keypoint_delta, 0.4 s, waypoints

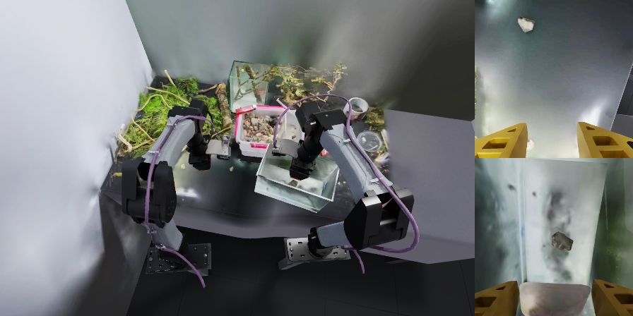R 192 718 349, -14 99 -2, 29 6 95, 48. L -105 766 394, 18 98 -5, 1 -5 -100, 32. Camera 891, 0 88 47, 100 0 0

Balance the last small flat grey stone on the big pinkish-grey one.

R520546486513506519517497508 L556521529478503507503498495
